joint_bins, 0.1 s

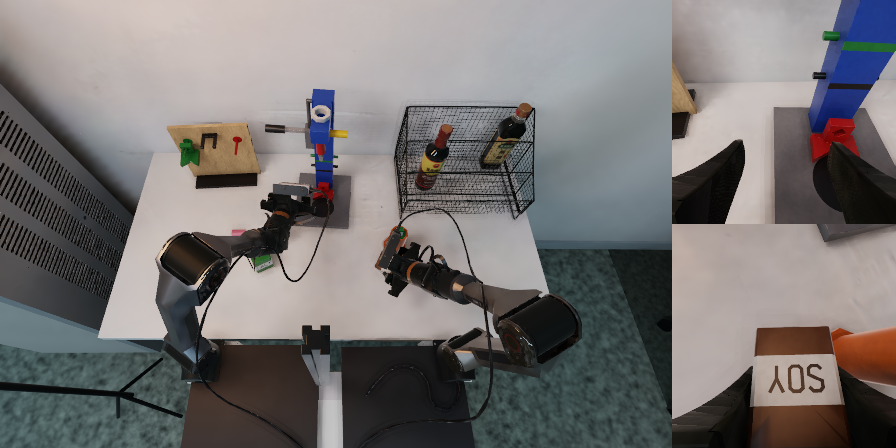R joints 26 81 -18 -39 -3 -2, 233 -166 56, 46 27 -85, 84 -43 32, 50. L joints -35 109 -47 -38 -34 14, 424 99 109, 87 -15 -47, -14 -99 5, 60. Camera -110 0 965, 46 -2 -89, 0 -100 2

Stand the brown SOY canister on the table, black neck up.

125 125 128 127 136 123 93 122 137 121 124 120 129 152
